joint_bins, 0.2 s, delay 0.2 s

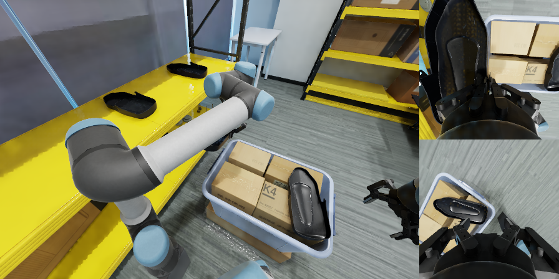R joints -216 -108 96 -78 -89 18, 363 -341 12, 1 1 -100, -81 -59 -1, 85. L joints -203 -86 79 -75 -91 -26, 494 184 -15, -13 4 -99, 5 -100 -5, 7. Camera -18 5 487, 62 34 -71, 49 -87 1

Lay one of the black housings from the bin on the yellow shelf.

128 128 128 128 128 128 255 151 117 127 136 121 156 1
